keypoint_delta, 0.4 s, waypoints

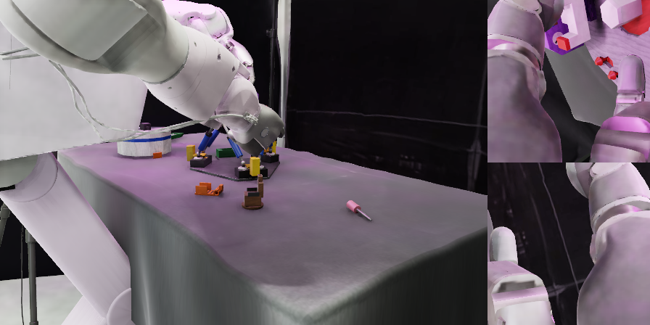R 27 101 896, -14 -2 99, -48 -87 -8, 51, tips -56 -67 199, -53 -127 198, -27 -78 95, -8 -80 90, 11 -87 79. L -31 50 1151, -19 68 -71, 72 59 38, 49, tips -55 65 196, -54 126 196, -30 81 94, -8 84 90, 10 90 79. Camera 267, 0 22 98, 100 0 0

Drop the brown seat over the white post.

R480498498483495502508476496t500499500i500501500 L500500500504502502497497498t500500500i500500500m500500500
